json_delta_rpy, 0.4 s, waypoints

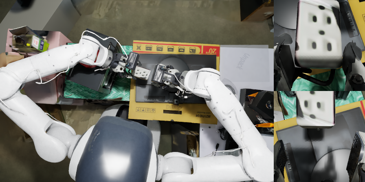R 369 -73 367, 3 76 -65, 100 -4 0, 74. L 370 19 351, -3 -81 -59, -100 4 0, 55. Camera 236 -35 1182, 5 3 -100, 25 -97 -2

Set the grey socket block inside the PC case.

{"right": {"position": {"x": -0.7, "y": 44.2, "z": -18.5}, "rotation": {"roll": 1.0, "pitch": -0.1, "yaw": -0.3}, "grip": 0.63}, "left": {"position": {"x": -0.1, "y": 0.2, "z": 0.1}, "rotation": {"roll": -0.1, "pitch": 0.0, "yaw": 0.0}, "grip": 0.11}}
